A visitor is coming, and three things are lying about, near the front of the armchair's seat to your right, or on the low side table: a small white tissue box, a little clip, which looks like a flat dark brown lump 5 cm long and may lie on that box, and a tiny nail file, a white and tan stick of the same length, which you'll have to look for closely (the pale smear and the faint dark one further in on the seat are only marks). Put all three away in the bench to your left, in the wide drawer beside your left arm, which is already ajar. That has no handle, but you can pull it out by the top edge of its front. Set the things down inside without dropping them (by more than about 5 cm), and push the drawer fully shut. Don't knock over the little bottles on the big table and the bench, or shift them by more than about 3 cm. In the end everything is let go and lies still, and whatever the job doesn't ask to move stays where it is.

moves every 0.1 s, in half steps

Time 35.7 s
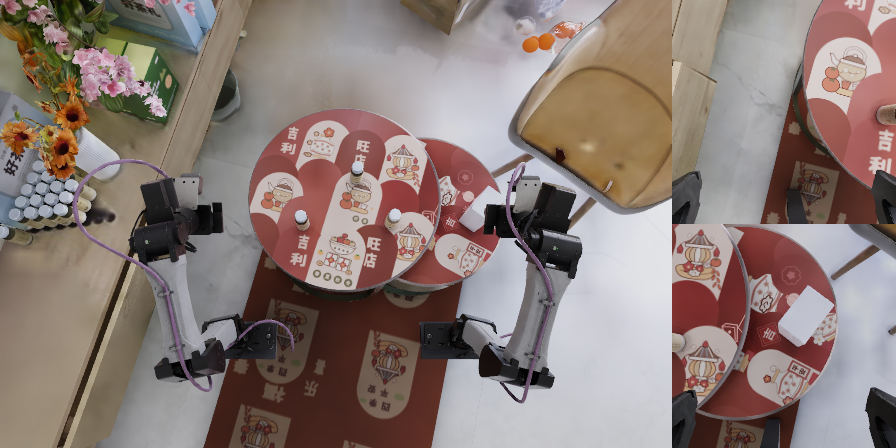C576 R597741320502586552600499499090 L419743320501588547600499500090

R512512512 L482514499496502501500
R527524524502500500500 L466530497492504503500
R541538538504500501494 L446550496487506504490
R548546549506498501494 L438560495483510504490
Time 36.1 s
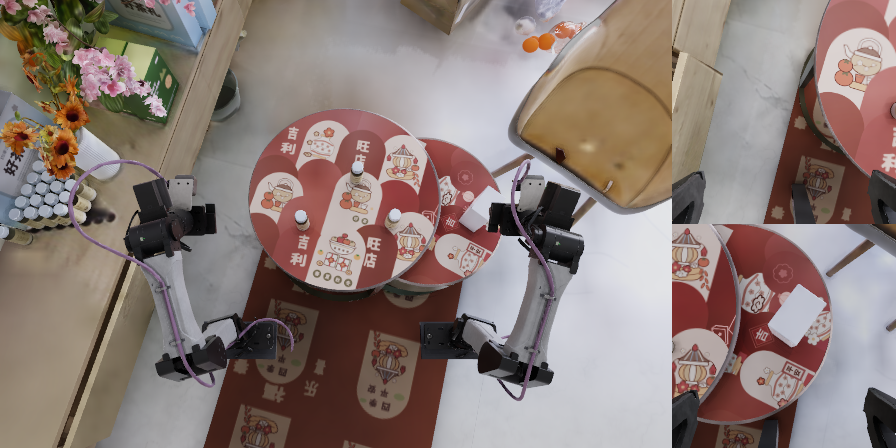C576 R601745322503586550600499495086 L413748319499590543600500501083

R545542555510494499500 L440558498485514504494
R546538559512494500500 L442556498485516504492
R546536563514492500500 L442558498487518504493
R549538565514494500500 L440560498485518504500
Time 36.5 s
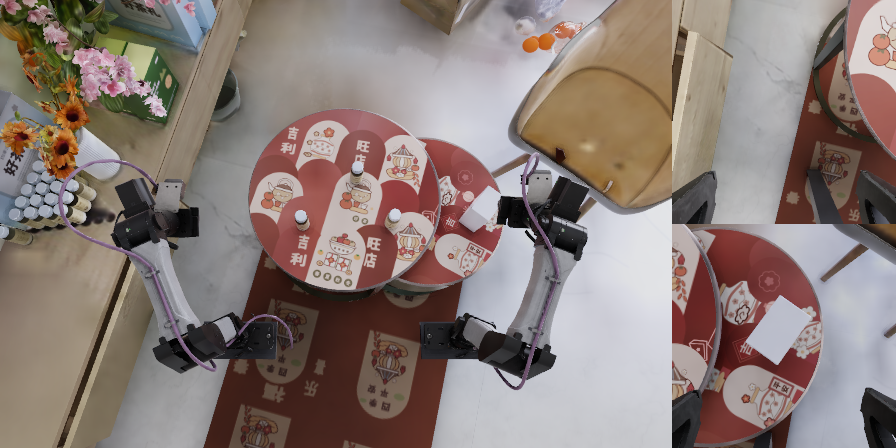C576 R610753328503586552600500495085 L402757318499594535600502498073

R537528554512494500500 L454546498489516505500
R537528552512494500492 L454546498489516505492
R541530554514492500492 L450548495487516504492
R549540557514494500495 L438558493485514504500
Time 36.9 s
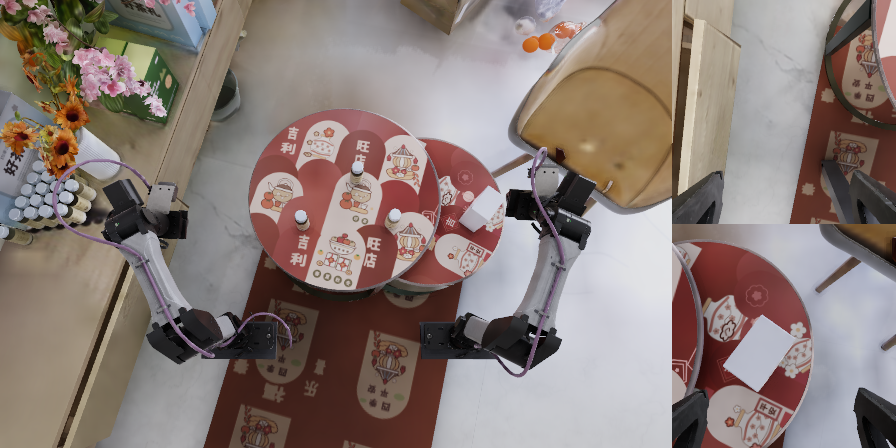C576 R617759335503584555600500495077 L393764318499596530600504493066

R537534550510494499500 L450550493485512504500
R537532552510494499495 L449552491485512504493
R541530554512494500500 L445550490485512506493
R551538558514494500500 L433560489483512506500
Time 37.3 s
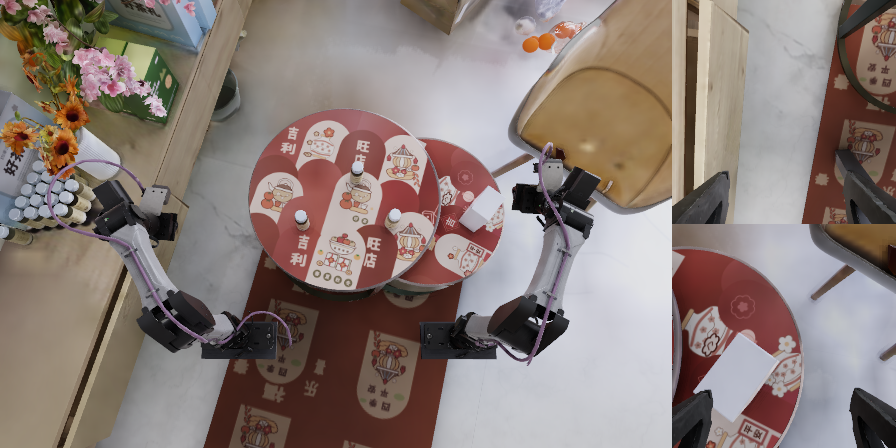C576 R624766342503583556600500495073 L384773318498597523599505489060

R542532548512496500500 L447550489483512504500
R539530550512494500500 L447548489483512504492
R539532552512494500500 L443548490485512506492
R549540557512494500500 L433552491483512506495
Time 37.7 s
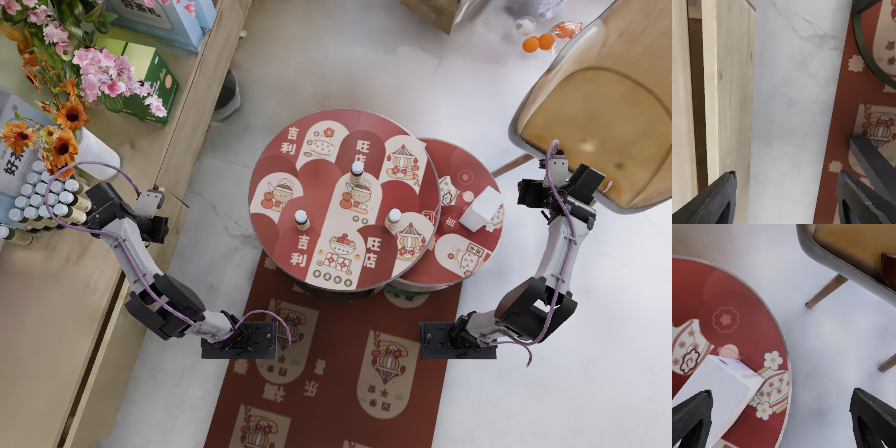C576 R630774348502581558600501495073 L376782317497599515599505485052

R541528550510496499500 L442540494487510506500
R545518553514496498492 L442538496487510506493
R548512559517494496492 L440540494487512508493
R557518567519494497495 L430552492485512508500
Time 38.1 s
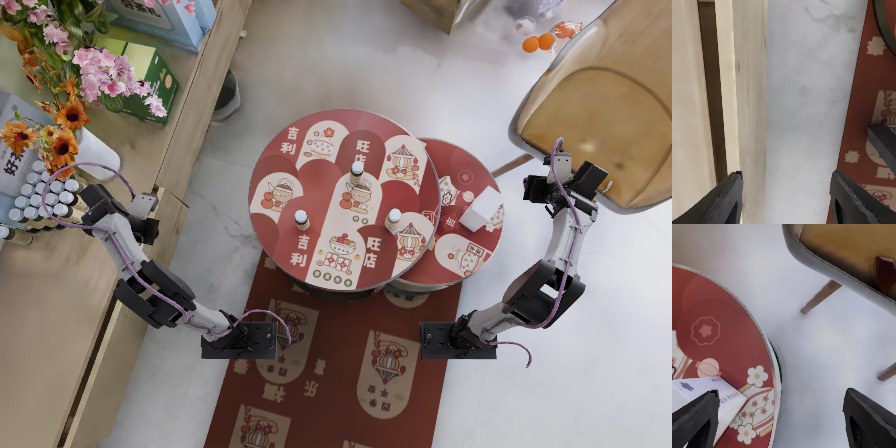C576 R637781354502580560600501494066 L367790317495599509598507480045

R547518555514496498500 L445544490485510506500
R543522552512496498495 L449548491487508504500
R547520557514496498500 L448550495492508503500
R556524564516494498500 L440560494492506503500
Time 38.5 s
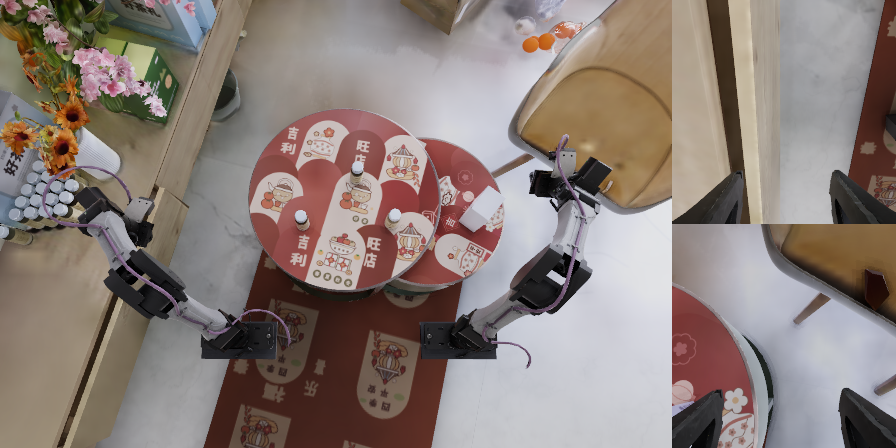C576 R644787360503578562600501494061 L359799316493600504597507477045

R547520553512496498500 L452552493494504501500
R545524551512496498500 L460546494496504501500
R547522555512494498500 L466540497
R558526565514494498500 L464548497
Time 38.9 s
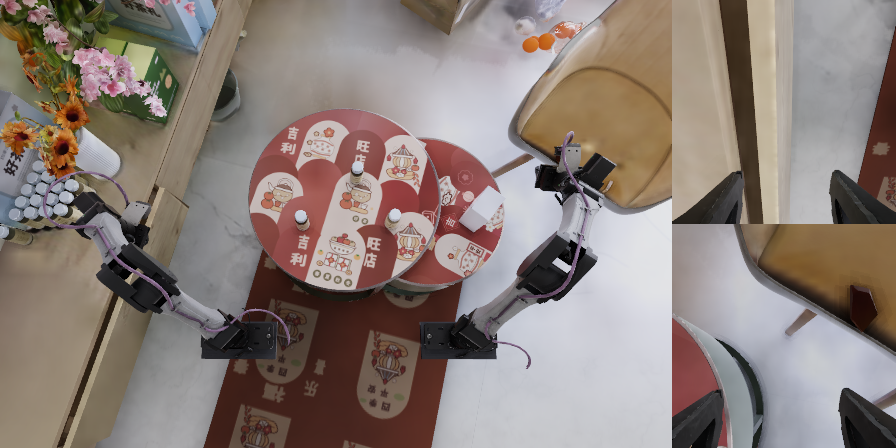C576 R652793367503577564600501494061 L353807316492600502597508476045

R548522549512496500500 L473540494
R546524547510496499495 L479532493
R547520551508496501494 L484522496
R552520560508494499500 L487520494
